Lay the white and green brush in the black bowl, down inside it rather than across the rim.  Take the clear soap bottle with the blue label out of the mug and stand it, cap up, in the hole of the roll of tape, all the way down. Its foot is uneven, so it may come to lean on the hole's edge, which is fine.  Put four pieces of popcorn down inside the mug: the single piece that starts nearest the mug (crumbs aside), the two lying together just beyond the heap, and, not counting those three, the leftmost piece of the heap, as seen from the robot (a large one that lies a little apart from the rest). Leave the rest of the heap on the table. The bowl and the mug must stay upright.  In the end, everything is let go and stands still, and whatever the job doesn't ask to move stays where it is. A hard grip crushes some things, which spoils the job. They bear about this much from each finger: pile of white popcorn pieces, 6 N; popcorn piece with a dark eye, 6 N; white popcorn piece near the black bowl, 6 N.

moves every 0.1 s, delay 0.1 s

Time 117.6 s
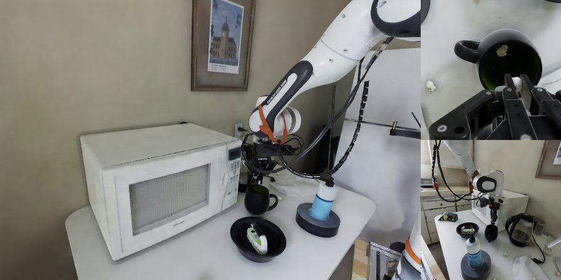C517 R553603440501600499402501480014e596466357

R500498498
R500498498
R500498498
R500498498
R500510498
R500522498
R500535498
R499547499
R498547501
R497544503
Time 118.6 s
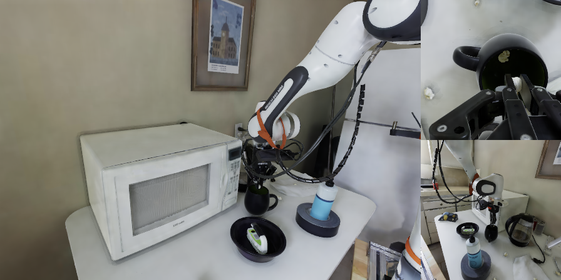C517 R554609438502600498402501481014e593467359

R498535504
R498527505502499502500
R497518506502499502500
R497512506502499502500
R496508506502499503508
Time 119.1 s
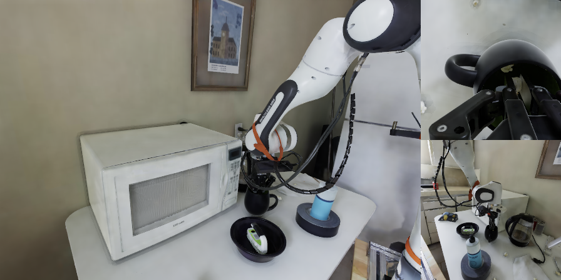C517 R554619438503600498402502481014e588471363

R496507506502499503508
R496507506502499503505
R497507505502499502500
R498493504
R499477503
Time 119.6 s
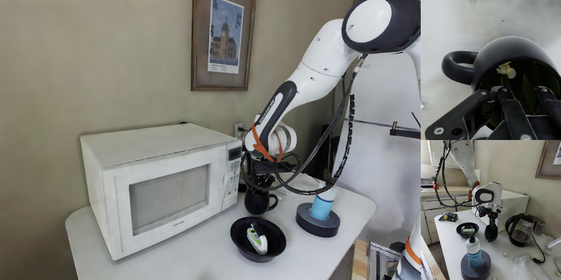C517 R553619439501600499402501480022e588471364

R504462504
R511450504500498501500
R535450508499495500500
R555455512498491499500
R574468519498487499500
